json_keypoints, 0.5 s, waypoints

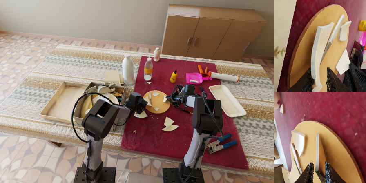R 486 -208 37, 58 52 -63, -37 -51 -77, 17. L 435 -45 37, 60 -55 -58, 44 -38 82, 19. Camera -90 16 820, 63 0 -78, 1 -100 1
{"right": {"points": [417.2, -271.3, 112.1, 493.2, -198.9, 51.2, 479.7, -217.7, 22.9]}, "left": {"points": [363.0, 20.7, 106.1, 443.9, -52.7, 52.7, 427.0, -38.0, 21.0]}}

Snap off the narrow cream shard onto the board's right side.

{"right": {"points": [403.8, -279.1, 124.2, 482.5, -208.8, 64.2, 468.6, -227.6, 35.5]}, "left": {"points": [352.1, 26.9, 118.2, 433.8, -46.6, 66.2, 417.4, -31.9, 34.2]}}
